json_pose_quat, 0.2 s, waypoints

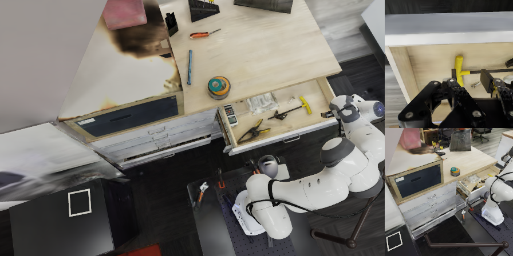R 335 -592 -5, 31 3 -95, 3 100 4, 44. Camera 115 285 1269, 27 -9 -96, -29 -96 0
{"arm": {"position": [0.335, -0.592, -0.005], "rotation": [0.155, 0.017, 0.988, 0.016], "gripper": 0.044}}

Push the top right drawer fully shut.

{"arm": {"position": [0.260, -0.547, -0.014], "rotation": [0.169, 0.002, 0.986, 0.004]}}
